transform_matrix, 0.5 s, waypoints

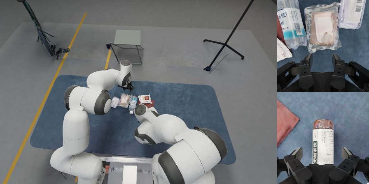R 306 -136 112, 14 -23 -96, -86 -51 0, 85. L 622 41 95, 0 0 -100, 31 95 0, 42. Camera -115 -35 1162, 56 -2 -83, 1 -100 3
right matrix: 0.494 -0.858 0.140 0.306 -0.828 -0.514 -0.227 -0.136 0.266 -0.004 -0.964 0.112; gripper: 0.085
left matrix: -0.952 0.307 -0.004 0.622 0.307 0.952 0.004 0.041 0.005 0.003 -1.000 0.095; gripper: 0.042

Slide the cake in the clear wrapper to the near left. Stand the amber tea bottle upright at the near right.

right matrix: 0.495 -0.859 0.131 0.303 -0.830 -0.512 -0.223 -0.135 0.259 0.002 -0.966 0.035
left matrix: -0.952 0.306 -0.006 0.640 0.306 0.952 0.005 0.035 0.008 0.003 -1.000 0.030
